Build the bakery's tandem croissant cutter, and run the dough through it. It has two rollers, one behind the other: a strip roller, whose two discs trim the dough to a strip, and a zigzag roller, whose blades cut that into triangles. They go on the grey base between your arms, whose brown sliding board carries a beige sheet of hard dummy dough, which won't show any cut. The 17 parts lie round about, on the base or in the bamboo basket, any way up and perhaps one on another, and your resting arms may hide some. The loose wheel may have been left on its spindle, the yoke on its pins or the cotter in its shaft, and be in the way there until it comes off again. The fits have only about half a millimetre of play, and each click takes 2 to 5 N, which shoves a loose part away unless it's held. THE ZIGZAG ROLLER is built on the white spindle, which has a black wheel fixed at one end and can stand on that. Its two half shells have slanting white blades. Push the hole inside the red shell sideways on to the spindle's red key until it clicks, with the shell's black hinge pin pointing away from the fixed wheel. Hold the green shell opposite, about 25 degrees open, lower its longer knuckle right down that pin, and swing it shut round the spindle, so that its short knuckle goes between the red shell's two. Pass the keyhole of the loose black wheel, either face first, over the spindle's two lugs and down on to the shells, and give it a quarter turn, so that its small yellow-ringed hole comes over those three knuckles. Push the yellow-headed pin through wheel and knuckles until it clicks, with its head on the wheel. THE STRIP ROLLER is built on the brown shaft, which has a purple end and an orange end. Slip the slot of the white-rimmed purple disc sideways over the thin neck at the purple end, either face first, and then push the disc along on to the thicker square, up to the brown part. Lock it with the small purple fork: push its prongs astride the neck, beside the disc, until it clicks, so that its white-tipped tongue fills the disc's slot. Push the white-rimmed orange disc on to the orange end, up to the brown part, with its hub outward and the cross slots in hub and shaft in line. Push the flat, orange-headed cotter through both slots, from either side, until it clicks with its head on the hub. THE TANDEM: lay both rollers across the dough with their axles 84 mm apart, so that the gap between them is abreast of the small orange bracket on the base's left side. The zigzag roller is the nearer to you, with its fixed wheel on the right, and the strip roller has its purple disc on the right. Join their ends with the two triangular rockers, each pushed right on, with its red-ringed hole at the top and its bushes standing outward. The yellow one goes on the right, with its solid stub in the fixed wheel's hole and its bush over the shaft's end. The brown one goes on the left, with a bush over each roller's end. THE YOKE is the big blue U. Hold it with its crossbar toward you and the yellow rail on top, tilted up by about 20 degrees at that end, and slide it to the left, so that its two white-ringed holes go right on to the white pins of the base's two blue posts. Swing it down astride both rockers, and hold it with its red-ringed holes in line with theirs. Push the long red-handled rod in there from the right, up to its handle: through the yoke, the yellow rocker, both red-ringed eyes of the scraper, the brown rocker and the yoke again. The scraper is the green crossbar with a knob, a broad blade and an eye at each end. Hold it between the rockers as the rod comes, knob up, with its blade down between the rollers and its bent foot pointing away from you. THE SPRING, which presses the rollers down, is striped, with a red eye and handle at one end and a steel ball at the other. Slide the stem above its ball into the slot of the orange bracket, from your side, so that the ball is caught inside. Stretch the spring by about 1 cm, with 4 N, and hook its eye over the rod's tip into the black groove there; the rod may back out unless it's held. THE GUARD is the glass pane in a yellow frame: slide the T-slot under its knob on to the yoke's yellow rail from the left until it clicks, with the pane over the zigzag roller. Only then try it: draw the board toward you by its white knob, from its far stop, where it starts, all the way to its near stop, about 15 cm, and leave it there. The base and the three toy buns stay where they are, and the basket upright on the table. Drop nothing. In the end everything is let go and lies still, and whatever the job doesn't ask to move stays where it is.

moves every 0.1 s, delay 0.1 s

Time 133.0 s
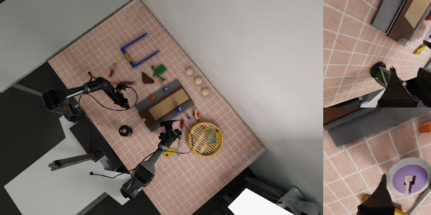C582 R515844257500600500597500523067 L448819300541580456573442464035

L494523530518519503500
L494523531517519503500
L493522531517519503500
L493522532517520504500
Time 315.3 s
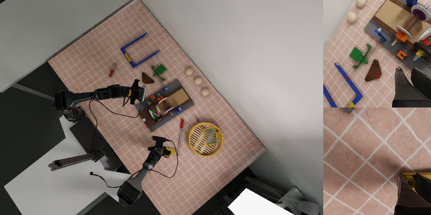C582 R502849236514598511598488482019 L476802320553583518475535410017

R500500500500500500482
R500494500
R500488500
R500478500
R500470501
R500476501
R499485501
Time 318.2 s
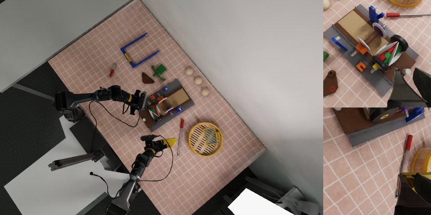C582 R501817248540582541586451513019 L478803297555582482475495403023

R481488511503478484490 L498499459482505502500
R479490510503478485490 L498497460482505502500
R477492510502478485490 L498496461482505502500
R475493509502477485490 L498494461482505502500
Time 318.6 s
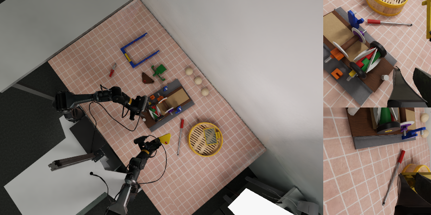C582 R495813250543574552572437531019 L478800286555576465473476407023

R473493509503477486490 L497493462482505502500
R473493508503478487490 L497494465482505502500
R480495507502484490490 L497498473487505502500
R482495506503486492490 L497498477490505502500
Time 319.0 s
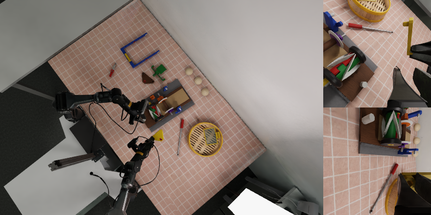C582 R487811252540567563553428544019 L478796276555567450472459413023

R483495505503487493490 L498499480491505502500
R482495505503487494490 L497499481492505502500
R484496505503488494490 L497500482492504502500
R488498504502492496490 L497502485495504502500
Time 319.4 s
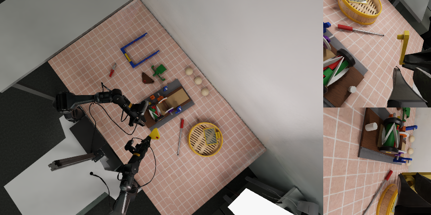C582 R483809253536563569542423548019 L479793272555562444471451418023

R490498504502493496490 L497502487496504502500
R489497504502493497490 L497502488496504502500
R488497503503493497490 L497502488495504502500
R488496503503492497490 L497501487495504501500
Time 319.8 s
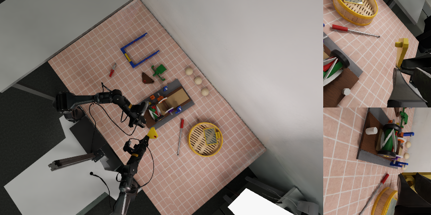C582 R481808253535561572536421550020 L479792270555559441471448420023

R490497503502493497490 L497502488496504501500
R492499503502495498490 L497504490497504502500
R493500503501496500490 L497505491499504502500
R494501502 L497506492499504502500
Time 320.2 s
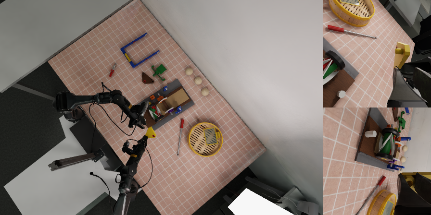C582 R479807253533559574531419550020 L479791269556557439470445422023

R495501502 L497506492499504502500
R495500503 L497506493499504502500
R496500503 L498504494500503501500
R497501502 L499502496
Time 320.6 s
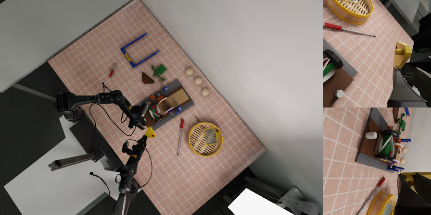C582 R478807254532558575529419551020 L478792267553557438469444423023

R498501501
hold
hold
hold
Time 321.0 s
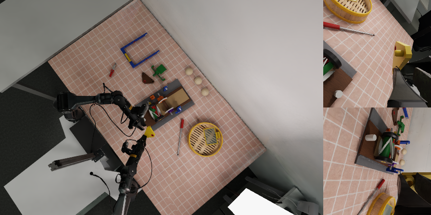C582 R477807254531558576529419550020 L478792266553557437468445423023

L504505496499501501500
L507509492498501501500
L508509491497501501500
L508505491
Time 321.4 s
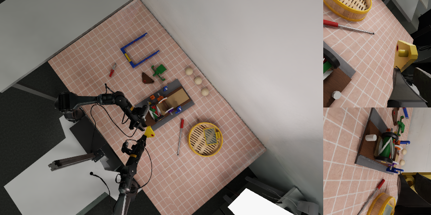C582 R477807254531558576529419550020 L479795265551557436469443424023

L508503493
L508501494
L510501496
L510499498501498497500
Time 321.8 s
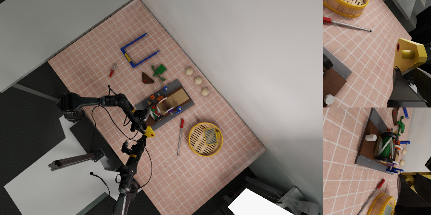C582 R477807254531558576529419551020 L480798261548557433468441426023

L510499498501498497500
L509500498
L509499499
L507498500
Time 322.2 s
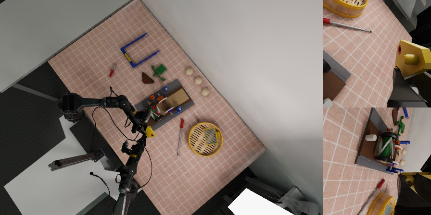C582 R477807254531558576529419551020 L481799260548557434468441426023

L506496502
L506496502
L506496502
L506496502
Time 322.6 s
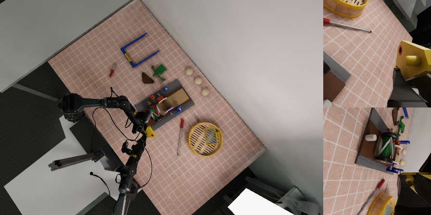C582 R477807254531558576529419550020 L482799260549557434468441426023

L504496502
L502498502
hold
hold
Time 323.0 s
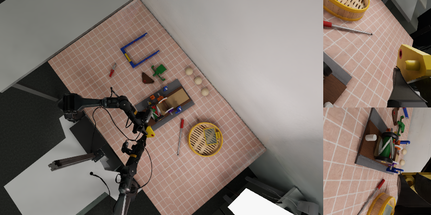C582 R477807254531558576529419550020 L483799260550556435468442425023

L500499500500500500477
L500499500500500500477
L500499500500500500491
L500499500500500500493
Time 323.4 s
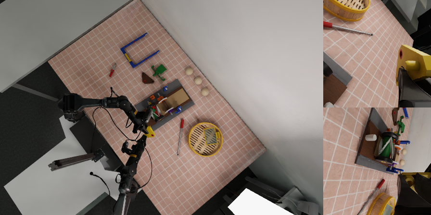C582 R477807254531558576529419550020 L483799260551556435468442425008

L500499500500500501493
L500499500500500501493
hold
hold
hold
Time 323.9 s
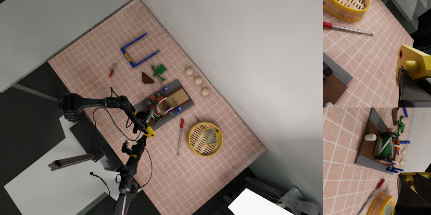C582 R478807254531558576529419550020 L483799260551557435468443425008

hold
R499501500500500500514
R500500500500500500509
R499499497500501500507
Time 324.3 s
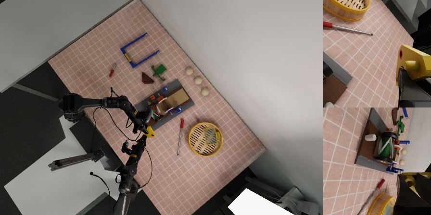C582 R478807254531558576530419550025 L483798260550557435468442425008

R498497495
R497493489
R496489484
R494486479
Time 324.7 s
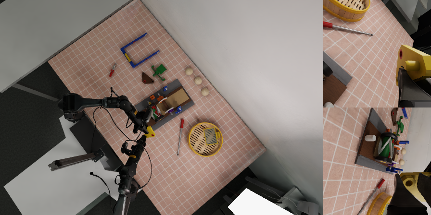C582 R477805253531557576530418550029 L483798260551557435468442425008

R492484476
R495489482
R498493490
R500495496
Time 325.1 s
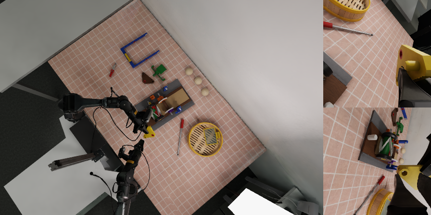C582 R474802247531558575529419551029 L483798260551557435468442425008

R501495498
R501495498
R501495499
R501496499
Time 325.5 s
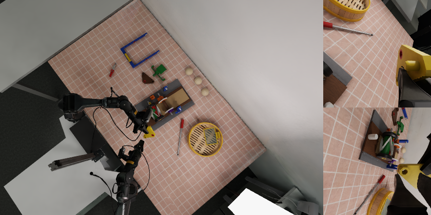C582 R474802246531558575530419551029 L483798260551557435468442425008

R501497499
R500499500
hold
hold
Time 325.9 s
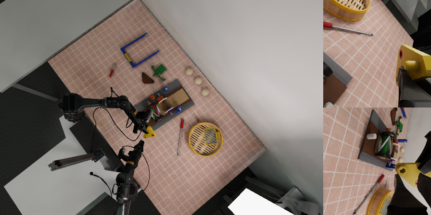C582 R474801246531558575530419550029 L483798260551557435468442425008

hold
R502501499500503504500 L499502500501501499493
R504502498501507509500 L499504501503501499493
R505502498502511514500 L499506501505501498493
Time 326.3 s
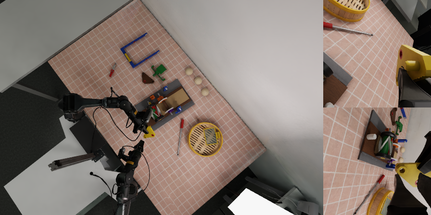C582 R474801246531558575532419549029 L483798260551557435467443425008

R506503497503515518500 L498507501507502498493
R507503497503516520500 L498508501509502497493
R507504498503517520500 L498507501510502496493
R506503498503516520500 L499507502510502496493
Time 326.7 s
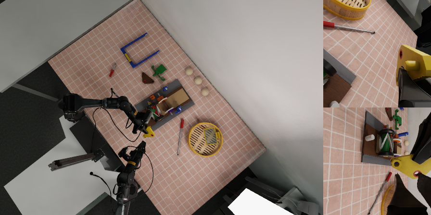C582 R476800245532561573553425539029 L482801260549560437465448422008

R505502499504516520500 L499505503510502495493
R505502499504516521500 L499505503511502495493
R504502500504516521500 L499504503511503495493
R504501500505516521500 L499504503511503495493
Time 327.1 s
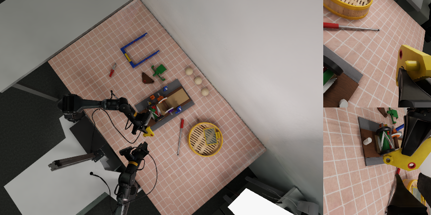C582 R478799245531563571574437524029 L482804261550565442461457419008

R503500500505516520500 L499504503510503495493
R503500500505516520500 L499503503510502494493
R503499501505516521500 L499503503510502494493
R503499501505516521500 L500502503511503494493
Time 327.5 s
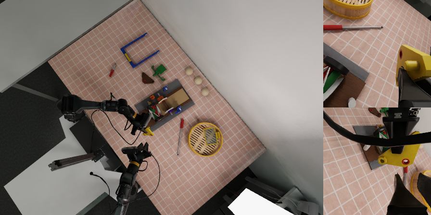C582 R479798244529565570588454507029 L481806262550568447456467417008

R503498502506516521500 L500502504511503494493
R503498502506515521500 L500501504510503494493
R502498502506515521500 L500501504510503494493
R502497503506515520500 L501500503510503494493
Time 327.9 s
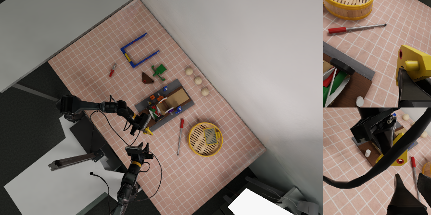C582 R480797245526567570596475488029 L481808262551571452451478416008

R502497503506515520500 L501500503510503494493
R502497504506515521500 L501500503510503494493
R502497504506514521500 L501500504510503494493
R501497504506514521500 L501499504510503494493
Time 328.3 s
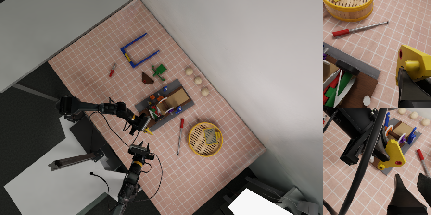C582 R480795246523567570596498471029 L480809263552574456446488416008

R501497504506514521500 L501499504510504494493
R502497504506514521500 L501498503510504494493
R502497504506514521500 L501498503510504493493
R502498505506513522500 L501497503509503493493
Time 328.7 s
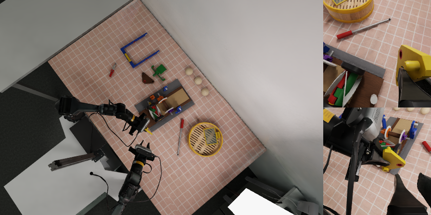C582 R481793247519567572588522457029 L480810264553575461442499419008

R502498505506513522500 L502497503509504493493
R502499505506513522500 L502497503509504493493
R501499505506513521500 L502497503510504493493
R502500505505513522500 L502496502510504493493
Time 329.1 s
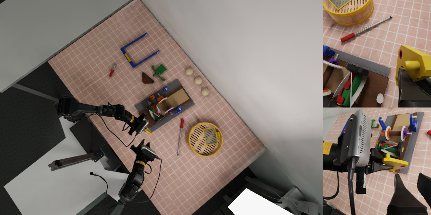C582 R481792248514565574572544447029 L480811265555576465438509422008

R502500505505513522500 L502496502509504493493
R503501505505512522500 L502495502509504493493
R503501505505512522500 L503495502509504493493
R503502506505512522500 L503494502509504493493
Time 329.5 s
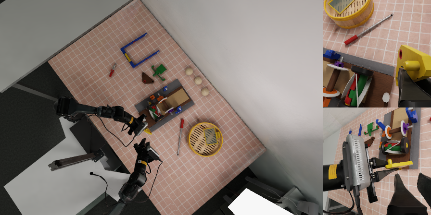C582 R482792249510564577551563441029 L480811265557576469434519427008

R503503505505512522500 L503494502509504493493
R504505505504512523500 L502494502509504493493
R504507504504512523500 L502494502509505492493
R503509504503512524500 L503493501509505492493
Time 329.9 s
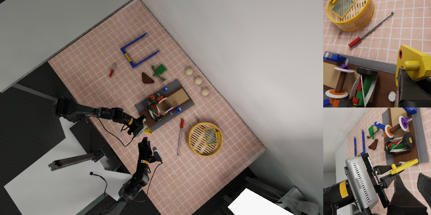C582 R483791250506561579526576440029 L480811265559576473432528433008

R503511503503512524500 L503493501509505492493
R503513502502512524500 L503492500509505493493
R503514502502512524500 L503492500508505493493
R503515502502512524500 L503492500508505493493
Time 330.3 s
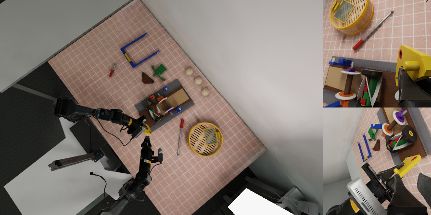C582 R484793251502558581498581442029 L480811266561576476429538440008

R503515501502511524500 L503492500508505492493
R503516500501511524500 L503492500508505492493
R503517500501511524500 L503491499508505492493
R503518500501512524500 L503491499508505492493
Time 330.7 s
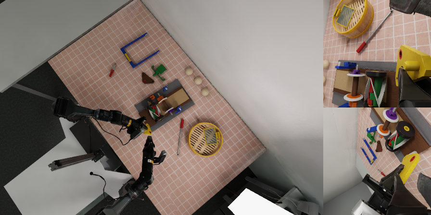C582 R486796252500556583470579446029 L480810266563575478428546448008

R503519500501512524500 L504491499508505492493
R502514499501508517500 L503492499505503494493
R501513499500506515500 L503492499504502495493
R501513499500506513500 L503492499503502495493
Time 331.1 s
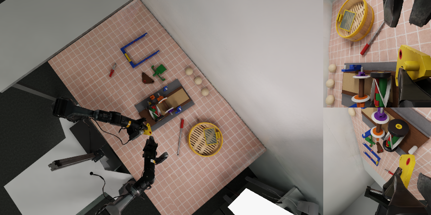C582 R487801252498554584448571452029 L480810265565573480427552455008

R501514498500507514500 L503492499503502495493
R501512498500506512500 L503492499503502495493
R501512498500505512500 L502492498503502495493
R501513498500505513500 L502492498503502495493
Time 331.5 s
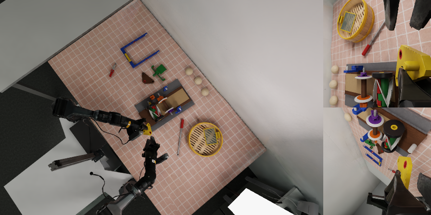C582 R488803252497554584437565457029 L481809265566573481427555458008

R500512498500505511500 L502492498502502495493
R499509499500503508500 L502492499502501496493
R499506499500501505500 L503493499501500496493
R499505499500501503500 L502493499500500496493
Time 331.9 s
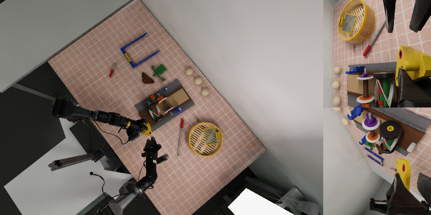C582 R488805251496553585430559460029 L480809265566572481427557461008

R499505499 L502493499500500497493
R498505499 L502494499
R499504499 L501496499
R500503499 L502497500
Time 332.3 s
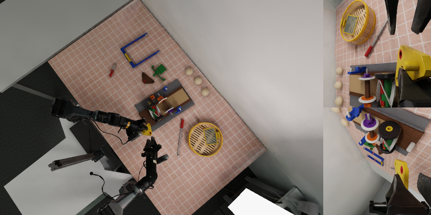C582 R488806251496553585429558460029 L481808265568571482428558461008

L502497500
L501497500
L501498500
L501498500
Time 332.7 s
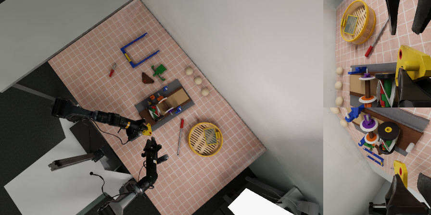C582 R488806251495553585428558460029 L481808265568571482429558461008

L501498500
L501498500
hold
hold
hold
